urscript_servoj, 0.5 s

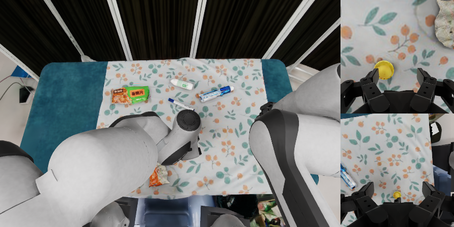R joints -1 -41 0 -152 1 112 46, 332 -256 324, 1 2 -100, -100 5 -1, 85. L joints -41 7 0 -150 0 156 75, 327 -27 72, -1 1 -100, -33 95 1, 68. Camera 154 2 881, 37 4 -93, 10 -99 0
servoj([-0.0146, -0.7236, -0.0082, -2.6581, 0.0112, 1.9483, 0.8026]) # right
rq_move(0) # right
servoj([-0.7069, 0.1177, 0.0036, -2.6222, 0.0047, 2.7275, 1.3139]) # left
rq_move(52) # left

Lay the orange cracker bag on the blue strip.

servoj([-0.6830, -0.0354, 0.0065, -2.8953, -0.0039, 2.8565, 1.3594]) # left
rq_move(0) # left
